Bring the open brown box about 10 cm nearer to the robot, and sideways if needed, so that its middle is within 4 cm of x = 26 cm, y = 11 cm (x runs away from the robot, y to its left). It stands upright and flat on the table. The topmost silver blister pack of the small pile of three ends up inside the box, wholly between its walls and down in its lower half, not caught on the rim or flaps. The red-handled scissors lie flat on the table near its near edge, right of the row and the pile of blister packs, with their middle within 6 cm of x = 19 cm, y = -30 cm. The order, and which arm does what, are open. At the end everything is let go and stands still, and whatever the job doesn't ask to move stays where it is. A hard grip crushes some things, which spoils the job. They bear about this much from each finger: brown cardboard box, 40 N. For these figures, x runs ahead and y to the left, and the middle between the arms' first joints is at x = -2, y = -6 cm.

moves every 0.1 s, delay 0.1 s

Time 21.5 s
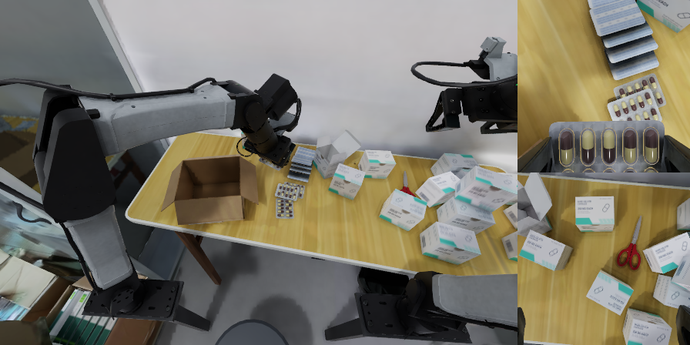C550 R590568330503589545600502490098 L496603348532589533572500431068

L434502472496546506490
L435506473497547504490
L440510473497546502504
L444512473497545501500
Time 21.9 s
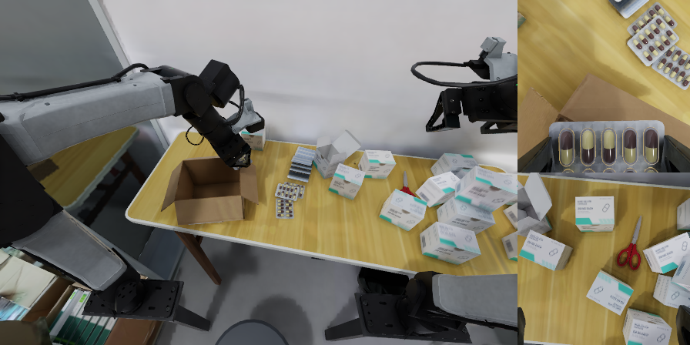C550 R590568330503589545600502490098 L472602344537591519542502409068

L457512474497540499490
L467512475496535499490
L485509479496526498504
L497507484496518497500
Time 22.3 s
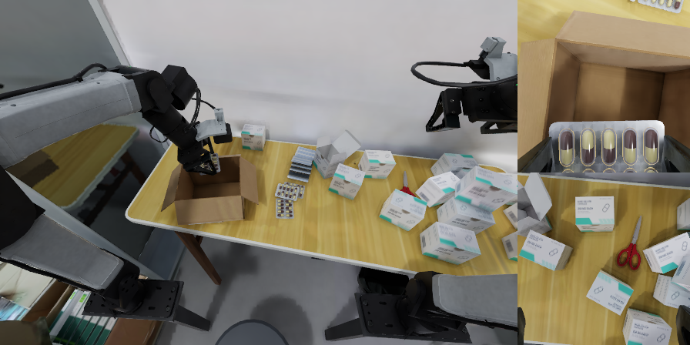C550 R590568330503589545600502490098 L460603340539592509516503401068

L503506487496511497490
L504506490496506497490
L504506492495503498504
L503506493495502498500
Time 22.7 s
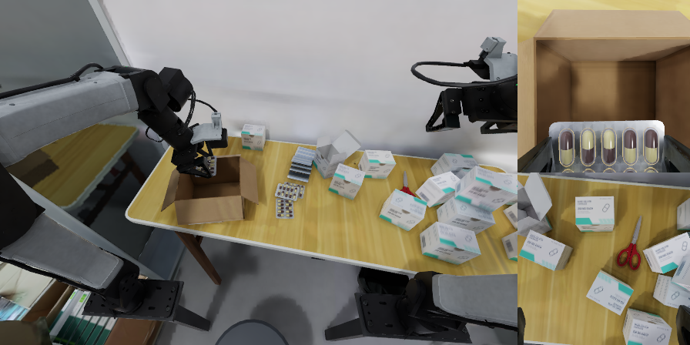C550 R590568330503589545600502490098 L460603339540591506509502400068

L503505494496501498490
L502505496496500499490
L501505498497500500504
L501503500
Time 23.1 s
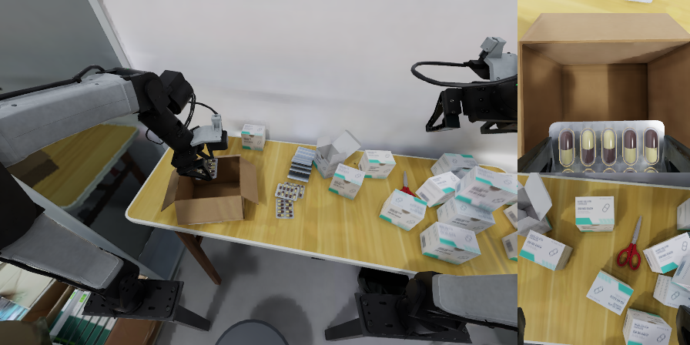C550 R590568330503589545600502490098 L461604337542591503508500400068

L500503501499500500490
L500502502
L500501501500500500504
hold
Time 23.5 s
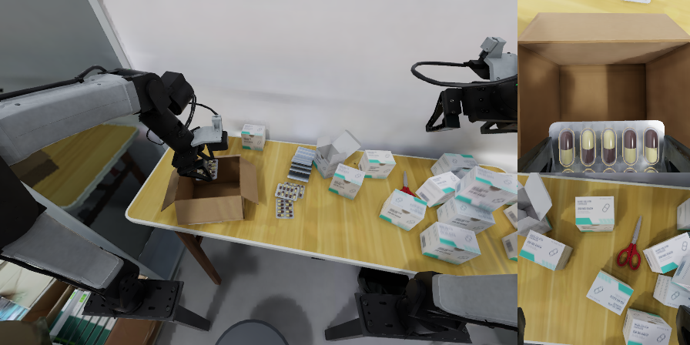C550 R590568330503589545600502490098 L461604337542591502508499400068

L500500501500500500490
hold
L501507501500500500504
L502514502
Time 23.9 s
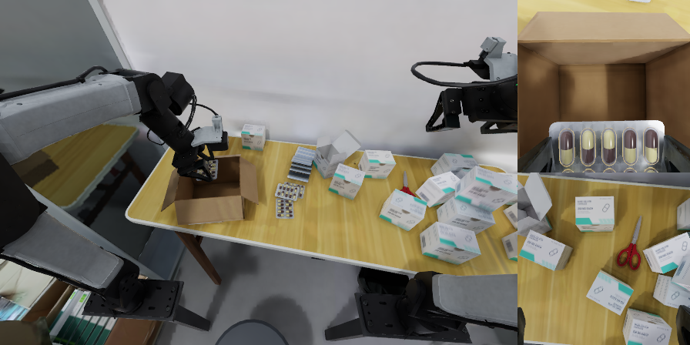C550 R590568330503589545600502490098 L461605337542591502508498400068

L503526502501500500490
L505534503
L506541505502500500504
L506544508503500499500
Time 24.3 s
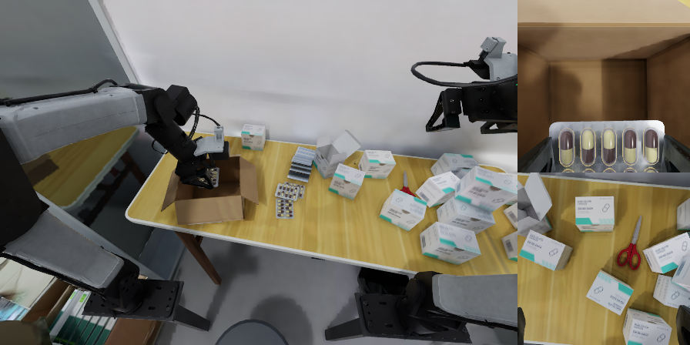C550 R590568330503589545600502490098 L461615336541591499508496400068

L505545509504499499490
L505545509504499499490
L506538509505500499504
L506533510506500498500
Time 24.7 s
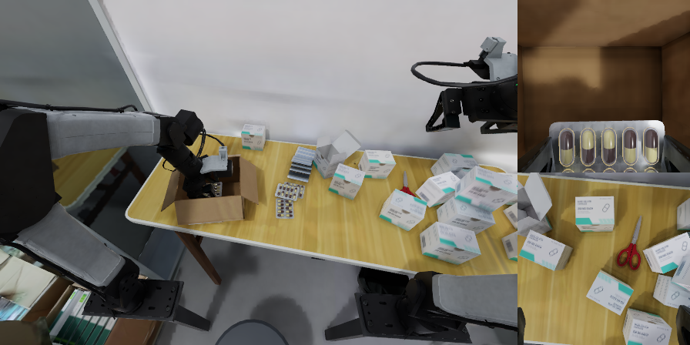C550 R590568330503589545600502490098 L460630335541591498508494401068

L505524509506499498490
L505519508505499499490
L505510507504500499504
L504505506503500499500
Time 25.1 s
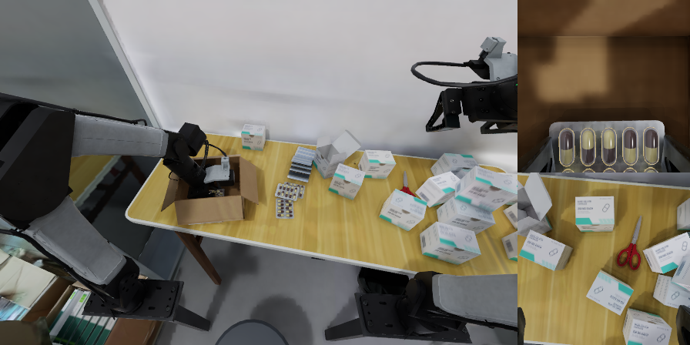C550 R590568330503589545600502490098 L461637337542591501508497400068

L503502504502500500490
L503502501
L502502500501500500504
L502501500
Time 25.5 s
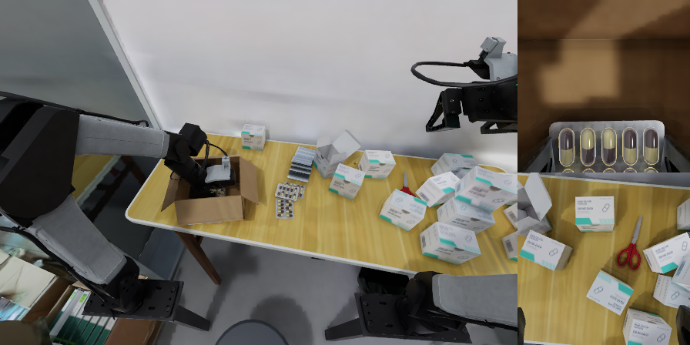C550 R590568330503589545600502490098 L461637337542591502508498400068

L502501499500500500490
L501501500
L501501500500499500504
hold
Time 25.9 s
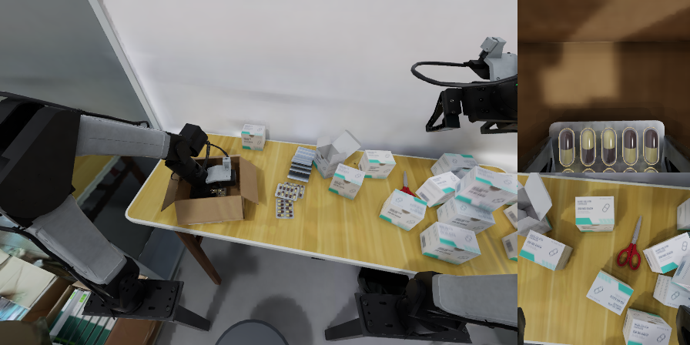C550 R590568330503589545600502490098 L462638337542590502508499400068

L500500500500499501490
hold
L499500500500500501504
hold
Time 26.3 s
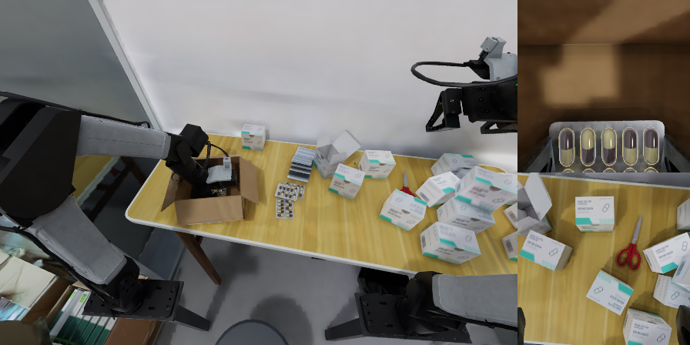C550 R590568330503589545600502490098 L462638337543590502509498400068

L498500501500500501490
R502506503500500500494 L498500501500500501514
R504511507500500500494 L499500500500500500507
R508520511499501500488
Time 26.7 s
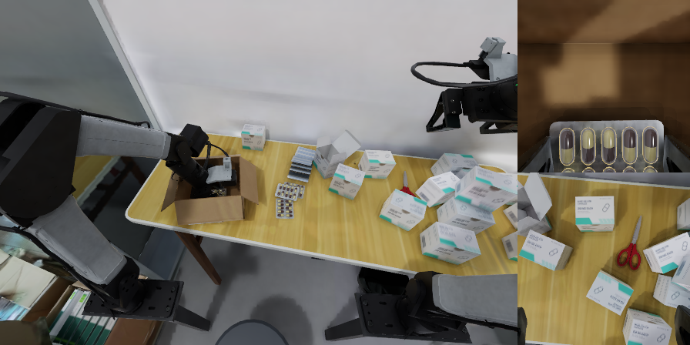C550 R590569330503590544600502490093 L462638337542591502509499400078

R510524516499501499491
R514531520498504497483 L499495499
R516536523496506496488 L498490498
R519542525494508494480 L498480498501500500489
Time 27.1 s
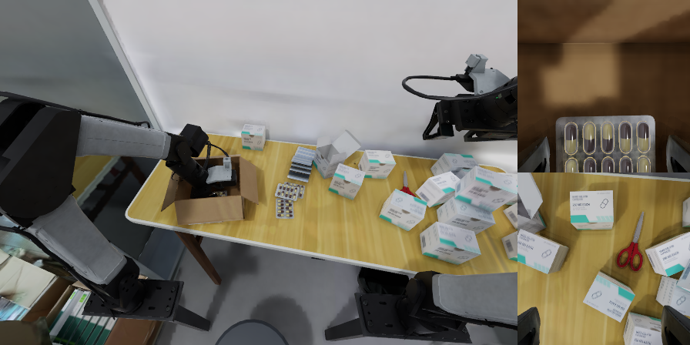C550 R593580334504592539599501487070 L462638336542591501509497400072

R521545526493510493485 L499469499502500500489
R520548525493511493478 L501453503503500499494
R519549523493511492485 L501443505503500499500
R519549520493512492484 L500436502
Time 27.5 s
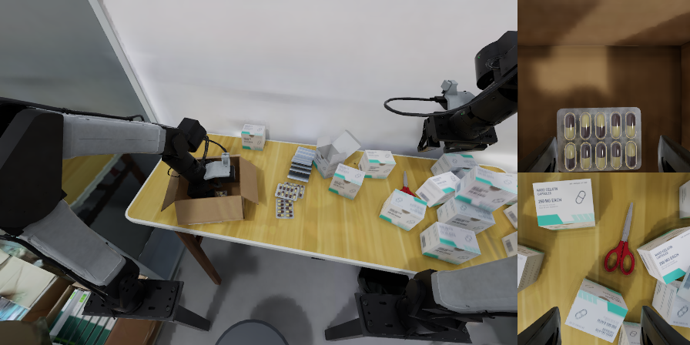C550 R598594340511595530598495480045 L462628338542591503509499400064

R518549519493512491491 L498433497
R518550516493512491495 L493433493500491499500
R517551513493512492500 L488435492499481498500
R515547509494511492500 L474445491499471496500
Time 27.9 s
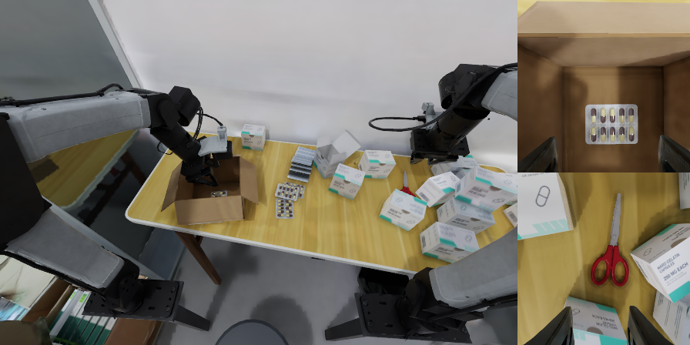C550 R602612344520596517595486471036 L461606338543590508517501401064

R513543507494511492500 L462452496499464495500
R510537505497508493500 L455465500500463495500
R508533504498506495500 L456474502500466496500
R507527502499504496500 L464482501500472496500
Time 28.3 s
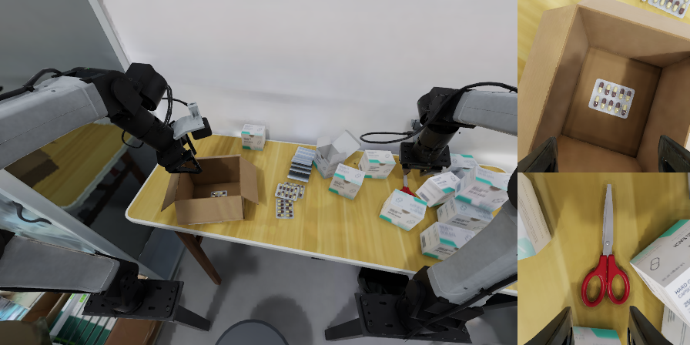C550 R604623345524596512592481466036 L450596338542588523547500412064

R506523502500502497500 L470488500500477497500
R505516501500502497500 L482493499500485498500
R504511500499502497500 L491496499501492499500
R504506500499502497500 L496497499501496499500
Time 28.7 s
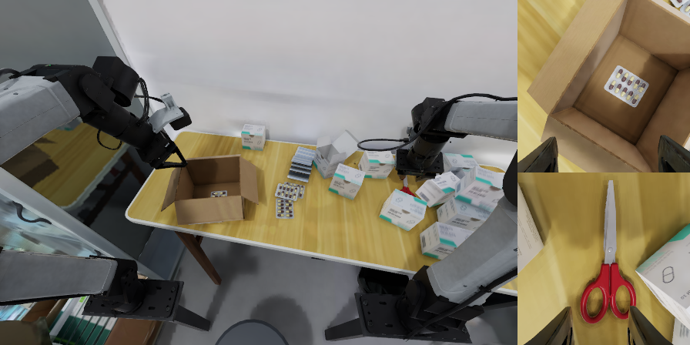C550 R605627346525596513592481465036 L443594338539587529562498422064

R504506498498501498500 L497498499501497499500
R503505497 L497497500
R502506497 L498497500
R502505497 L498497500
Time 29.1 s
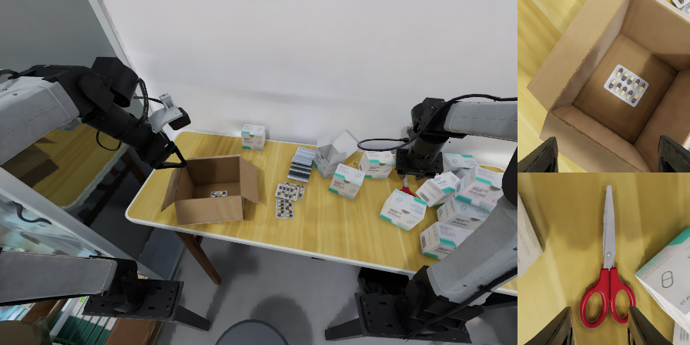C550 R605628346526596513591480464036 L442594338539587529563498423064

R502504497 L499497500
R501502498 L499498501
hold
hold
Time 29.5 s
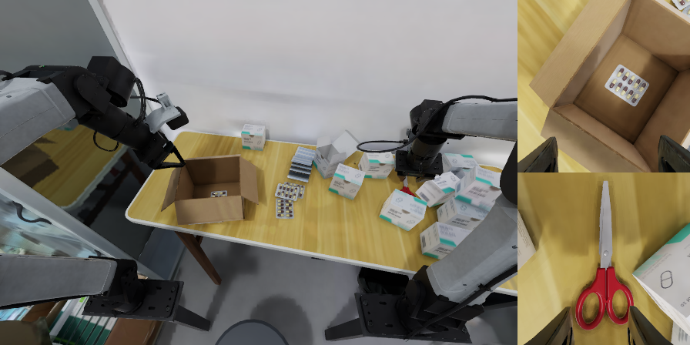C550 R606629346527596511591478464036 L442593338539587530564498423064

hold
hold
R502504501502500499500
R505508503504499498500
R508513505507498498500
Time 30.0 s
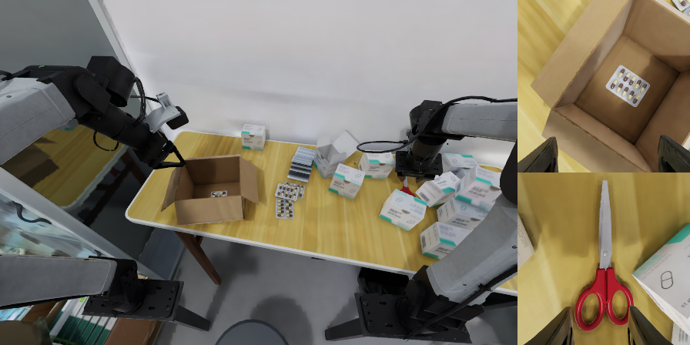C550 R606631345527595512591478464036 L442593338539587531564499423064

R511514509509497497500
R512513512511497496500
R511512514511497496500
R509510514509497497500
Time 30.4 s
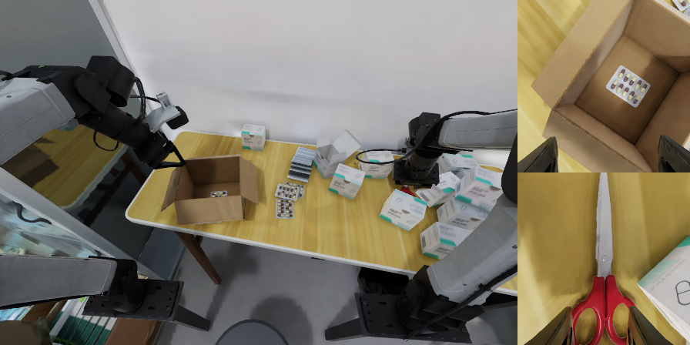C550 R608638345529594517591478464036 L442593338539587531564499423064

R507508512507497498500
R506506510505498498500
R504505507504498499500
R503502506503498499500
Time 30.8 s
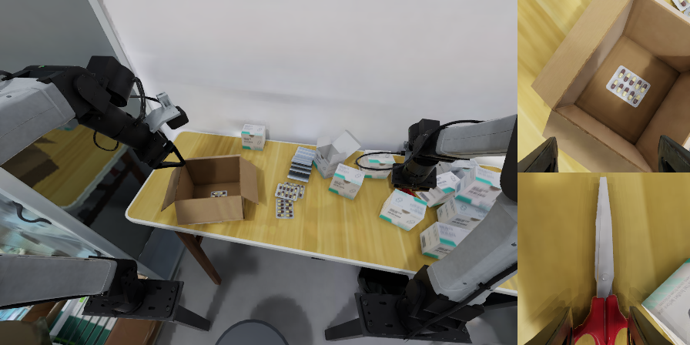C550 R609640346531593521591478464036 L442593338539587531564499423064

R502500505
R502500504
R501501503
R501501502
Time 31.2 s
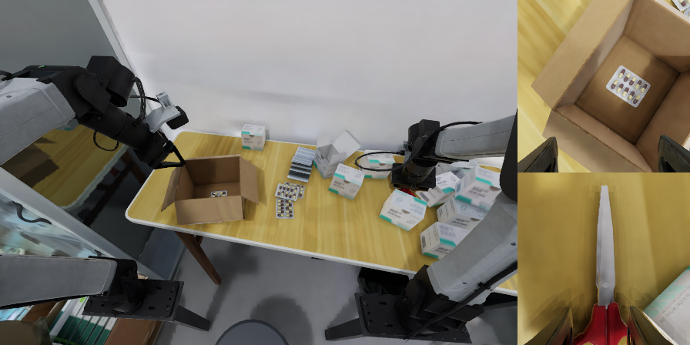C550 R609640347531592522591478464036 L442593338539587531564499423064

R501500502
hold
hold
hold
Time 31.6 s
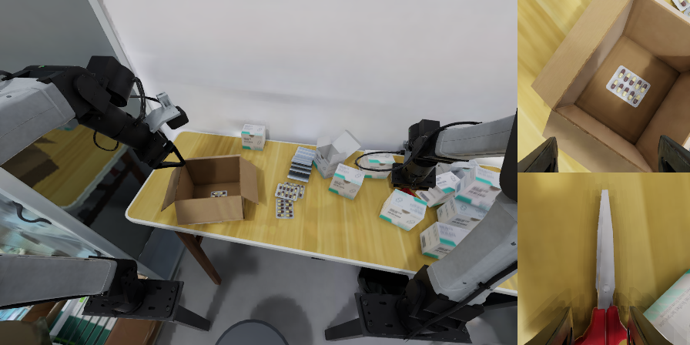C550 R610640348531592523591478465036 L442593338539587531564499423064

hold
hold
R500501499500500502492
R501502499501500503492
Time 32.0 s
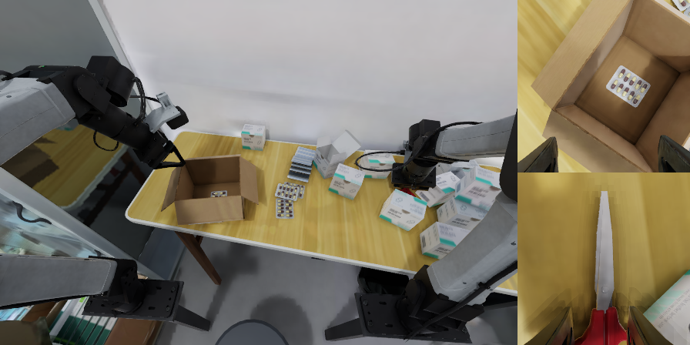C550 R610640348531592523591478465033 L442593338539587531564499423064

R501502499501500505490
R500502500502500506494
R497502501503499507500
R494502501503499509500
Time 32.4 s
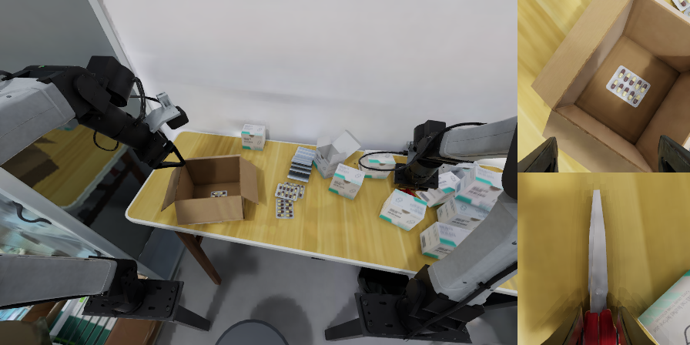C550 R611641347527593525592483463023 L442593338539587531564499423064

R491502502504499511500
R489502502504499512500
R487502503504499513500
R486502503505498513500
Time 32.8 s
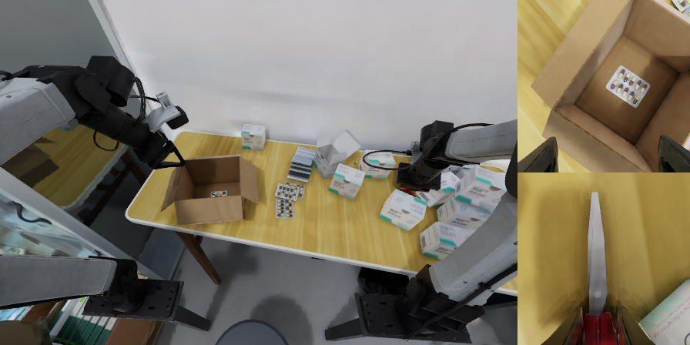C550 R611641348520594527592491462023 L442593338539587531564499423064

R486502503503498510500
R488501501502498507500
R490501501501499505500
R492501500501499504500
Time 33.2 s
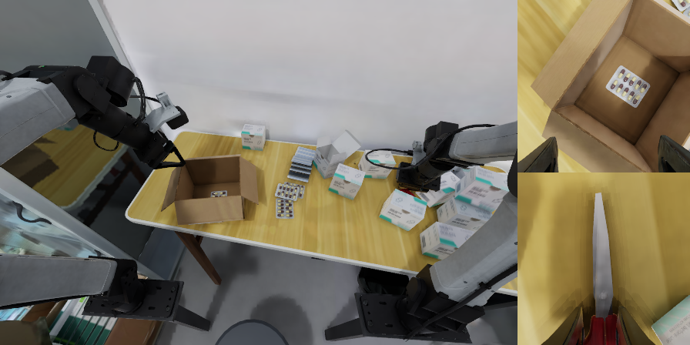C550 R609641348514594530593498463023 L442593338539587531564499423064

R493501500500499504500
R493501499500499503500
R494501499
R496500498
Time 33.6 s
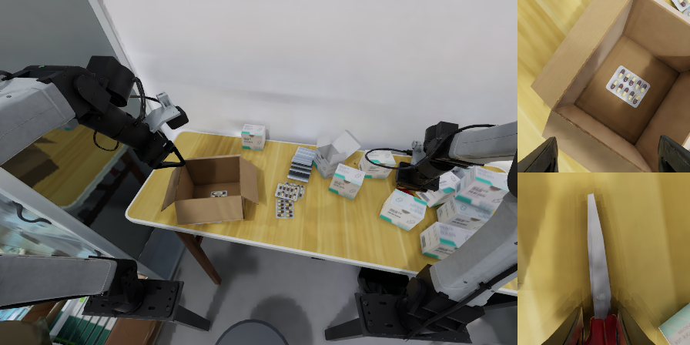C550 R608641349512594531593500463023 L442593338539587531564499423064

R497500498
R498500498
R498500498
R498500498
R498500498
R498500498
R499500498
R499500498
R499500498
R499500498
hold
R500500499500500500485
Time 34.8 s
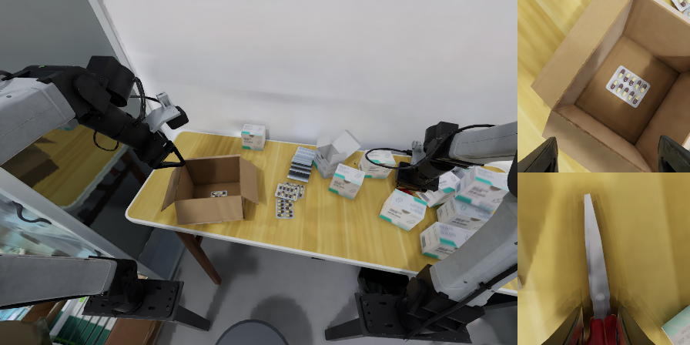C550 R608641349512594531593501463023 L442593338539587531564499423064

R500500499500500500485
R501500499500500499492
R501500499500500499493
R501500499500500499493
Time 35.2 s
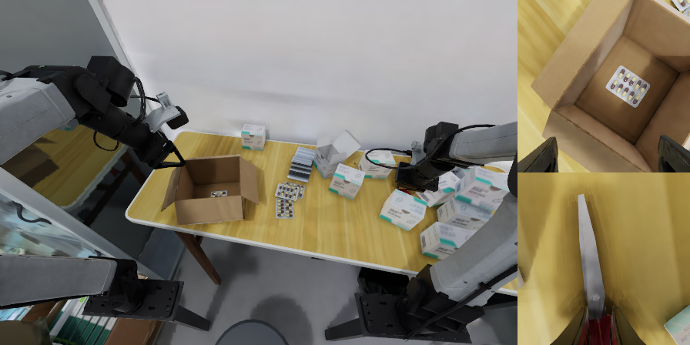C550 R608641348511595531593501463016 L442593338539587531564499423064

R501500499500500499493
R501493500
R500485501
R499471502
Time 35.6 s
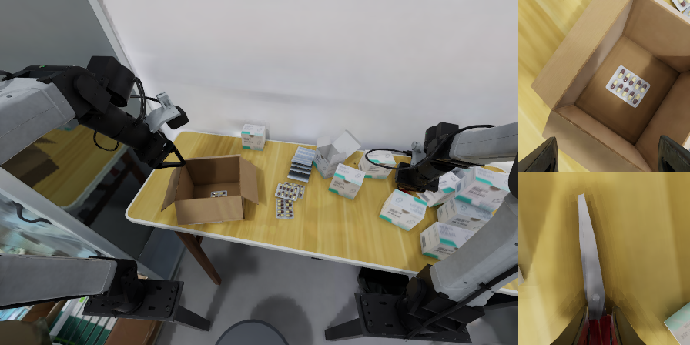C550 R607641347510595529593501463016 L442593338539587531564499423064

R499458507
R499438514504501498490
R498425518507501497490
R487425506507500497490
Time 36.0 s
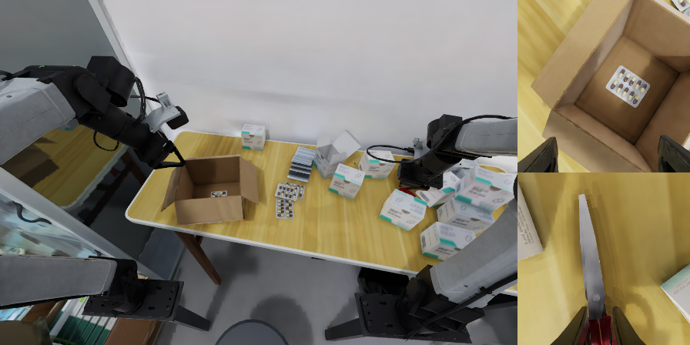C550 R604630346508596526593502464016 L442593338539587531564499423064

R476432492505500497490
R464451475503494498490
R460464469503489498490
R458478463503485497490
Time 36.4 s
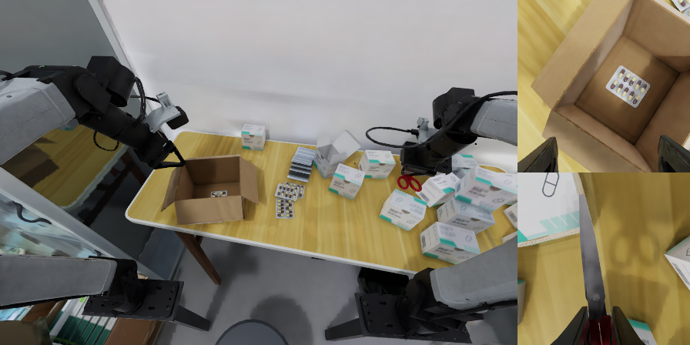C550 R591614338506595530596503473016 L442593338539587531564499423064

R456489460502483498490
R454494462503481498490
R455494465504481498490
R456502469505481498490
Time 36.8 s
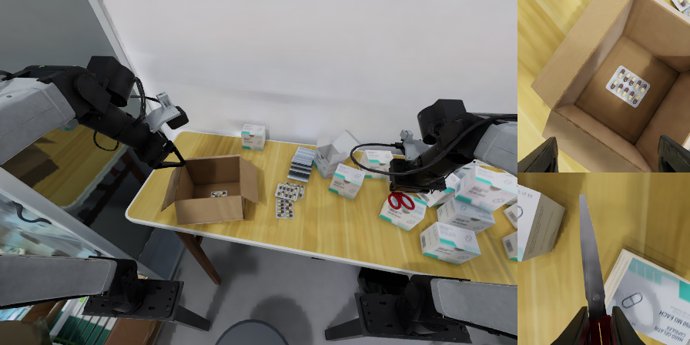C550 R574614321500596528600502494016 L442593338539587531564499423064

R458510471505481499490
R465527478505482499490
R471537486506484499490
R481540502508491500490
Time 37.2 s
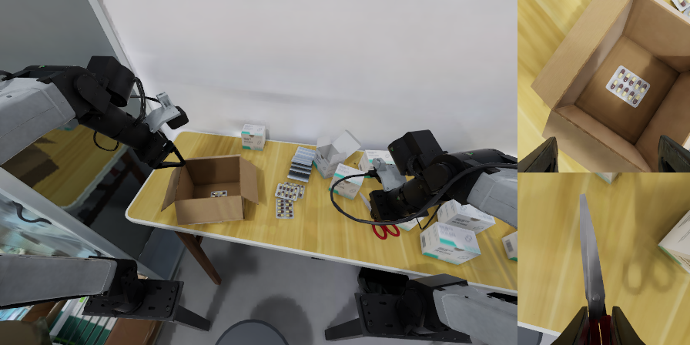C550 R564625308494597523599502515016 L442593338539587531564499423064

R486537515511497501490
R490527527514501502490
R492521531514502502490
R493510533514502501490
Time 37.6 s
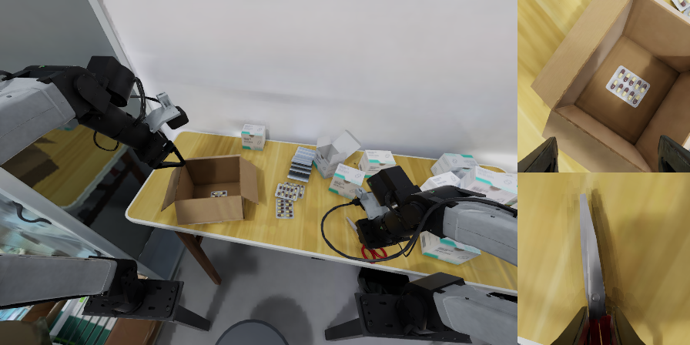C550 R561641304493598521598502520016 L442593338539587531564499423064

R494503532514502501490
R496499526511502501490
R498498521509502500490
R500500500500500500490
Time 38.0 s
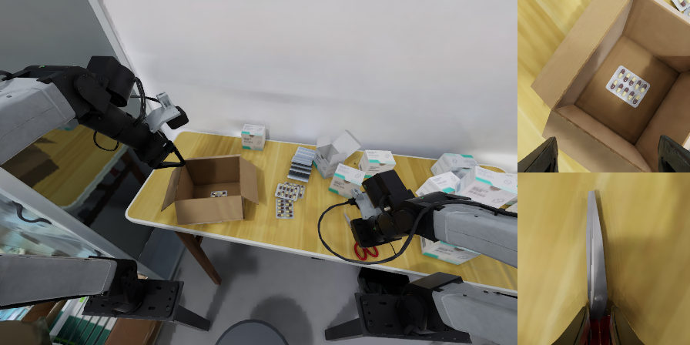C550 R560641307493596525598502519015 L442593338539587531564499423064

R500500500
hold
hold
R500500501501500500530
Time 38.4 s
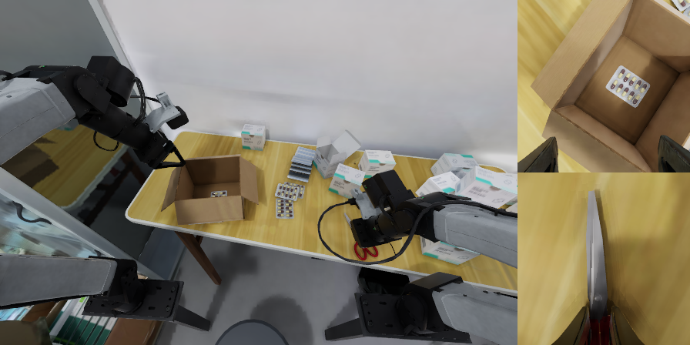C550 R560641307493596526598502519015 L442593338539587531564499423064

R500500502501500500530
R501500501501500499522
R503501501
R503501501
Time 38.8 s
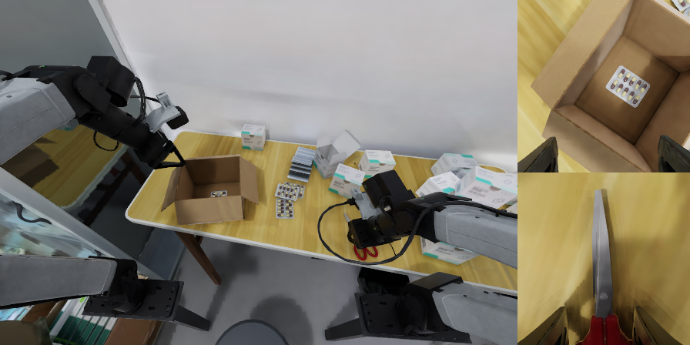C550 R559641307491596525598504520043 L442593338539587531564499423064

R503501501
R503492501
R503484501
R503466502
R502448506503499500500
R502432510508498501500
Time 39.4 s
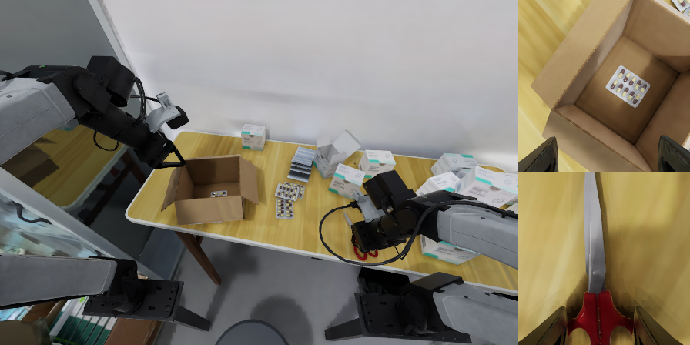C550 R561636304494597521598502520043 L442593338539587531564499423064

R506428504508497501500
R509439495505497500500
R509449492502497500500
R505468494501496500500
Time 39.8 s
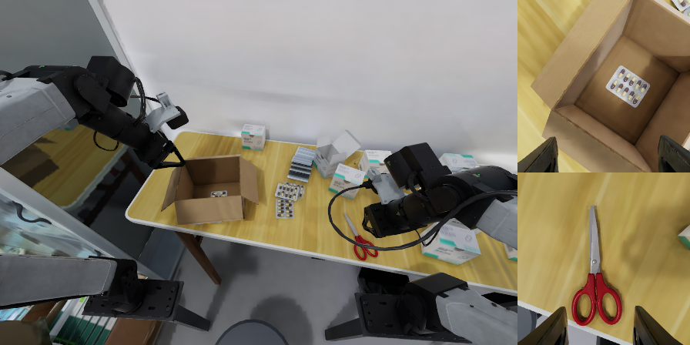C550 R563617304494596527598500521043 L442593338539587531564499423064

R501480499501497501500
R498486503503497501500
R497486508505498502500
R496485511507499503500
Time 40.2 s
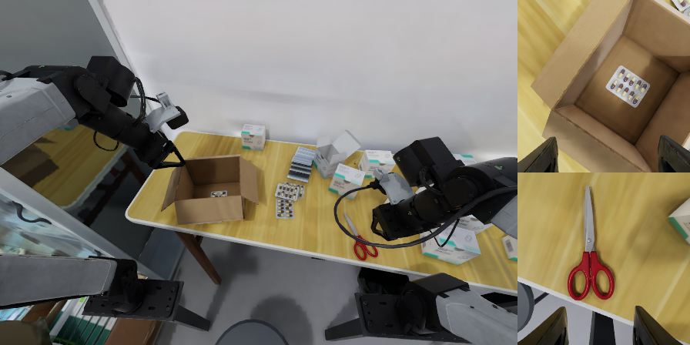C550 R565616301495597523597500523043 L442593338539587531564499423064

R495484512507499503500
R496486511507499503500
R496490509505500502500
R497496505503500502500
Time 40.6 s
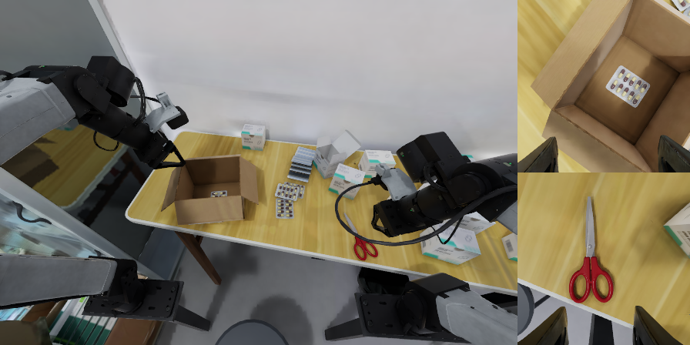C550 R564613304494596527597500524043 L442593338539587531564499423064

R498498504
R498499503
R499499502
hold
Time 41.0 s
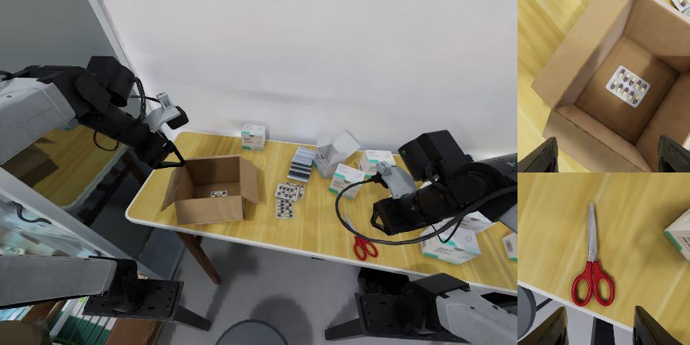C550 R563613304492596528597501524043 L442593338539587531564499423064

hold
hold
hold
hold
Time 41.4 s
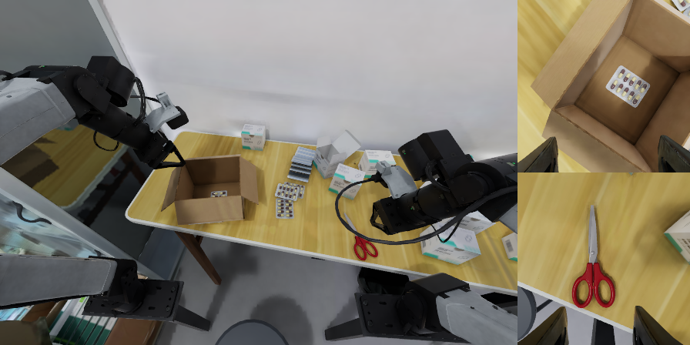C550 R563613304492596529597501524043 L442593338539587531564499423064

hold
hold
hold
hold
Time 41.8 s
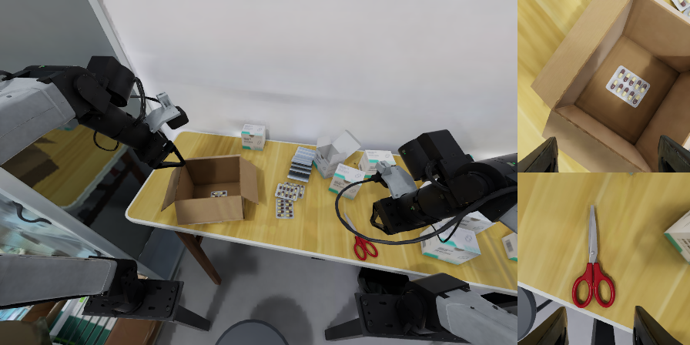C550 R563613304492596529597501524043 L442593338539587531564499423064

hold
hold
hold
hold
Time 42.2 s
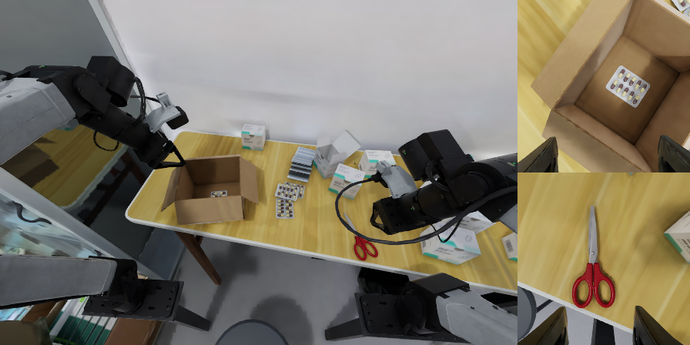C550 R563613304492595529597501524043 L442593338539587531564499423064

done
